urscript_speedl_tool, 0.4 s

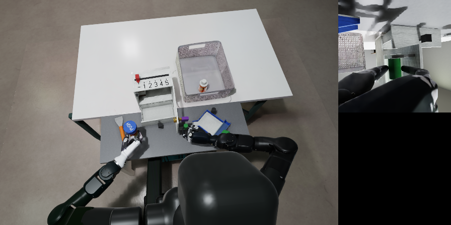R 67 934 332, -53 37 76, -83 -7 -55, 21, tips -15 83 173, -17 130 182, -23 96 122, -42 99 120, -60 102 115. L -199 919 300, -17 15 97, 99 1 17, 44, tips -4 92 170, -6 152 180, 4 105 117, 24 109 118, 42 111 116. Camera 1043, -2 91 40, 100 2 0

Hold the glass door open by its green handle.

speedl(in_tool([-0.002, -0.071, -0.010, 0.00, 0.00, 0.00]), a=5) # right
rq_move(255) # right
set_thumb([0.000, 0.000, 0.000]) # right
set_index([0.000, 0.000, 0.000]) # right
set_middle([0.000, 0.000, 0.000]) # right
set_ring([0.000, 0.000, 0.000]) # right
set_little([0.000, 0.000, 0.000]) # right
speedl(in_tool([0.009, 0.097, 0.050, -0.01, 0.01, -0.01]), a=5) # left
rq_move(255) # left
set_thumb([0.000, 0.000, 0.000]) # left
set_index([0.000, 0.000, 0.000]) # left
set_middle([0.000, 0.000, 0.000]) # left
set_ring([0.000, 0.000, 0.000]) # left
set_little([0.000, 0.000, 0.000]) # left
